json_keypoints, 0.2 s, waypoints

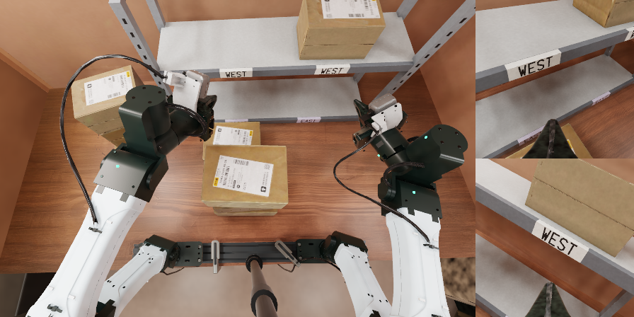R 336 -259 326, 93 34 -12, 36 -86 37, 0. L 341 77 357, 76 -53 -38, -55 -83 8, 0. Camera 50 10 786, 33 3 -94, -2 -100 -4
{"right": {"points": [223.7, -300.0, 340.3, 332.0, -250.4, 322.5, 339.2, -267.5, 330.0]}, "left": {"points": [250.3, 140.7, 402.6, 335.7, 68.6, 357.8, 346.6, 85.3, 356.2]}}

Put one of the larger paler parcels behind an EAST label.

{"right": {"points": [174.8, -263.6, 301.3, 279.8, -206.7, 286.1, 287.6, -221.5, 297.0]}, "left": {"points": [191.9, 186.9, 375.5, 280.3, 122.3, 325.4, 290.7, 139.3, 325.7]}}
